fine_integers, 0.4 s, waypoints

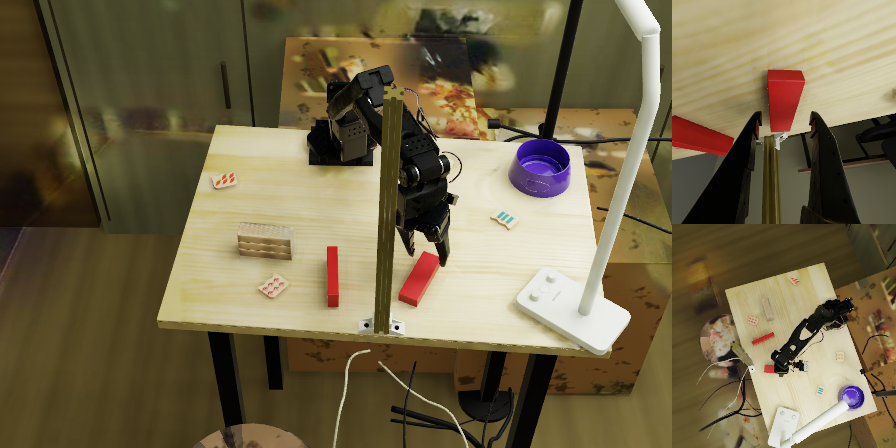R 230 117 39, 1 0 -100, 42 91 0, 38. Camera 1051 28 991, -67 -2 -74, -3 100 -1
22997,11669,3890,6822,30587,13,3798

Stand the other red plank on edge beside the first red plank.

23071,11680,1633,6774,30660,-63,4000
